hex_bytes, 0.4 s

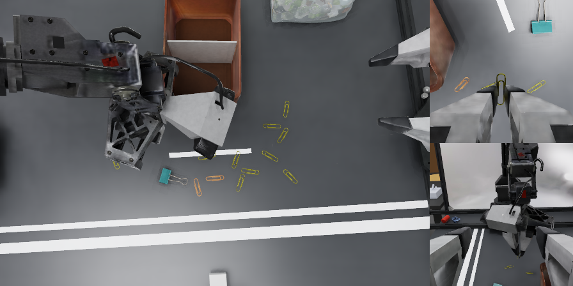R 177 385 139, -100 -7 -6, -6 1 100, 57. L -89 592 153, -1 100 -2, -32 -2 -95, 5. Camera 714, 1 98 21, 100 -1 0

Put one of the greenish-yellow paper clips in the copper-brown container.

8008008008008008000008EC3B395A8037DEA1FFFF
